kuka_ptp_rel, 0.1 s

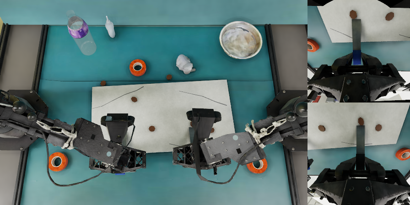R joints 20 12 22 1 56 109, -126 -119 65, 0 -1 -100, -1 -100 1, 25. L joints -19 16 19 -3 57 -109, -140 110 58, -4 4 -100, 2 -100 -4, 27. Camera -172 3 792, 29 1 -96, 0 -100 -1

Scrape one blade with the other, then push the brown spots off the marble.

R: PTP_REL {A1 -2.25, A2 -0.63, A3 0.91, A4 -0.04, A5 -0.27, A6 -2.23}
R: GRIP(0.0)
L: PTP_REL {A1 2.14, A2 -0.67, A3 1.03, A4 0.04, A5 -0.27, A6 2.15}
L: GRIP(0.0)
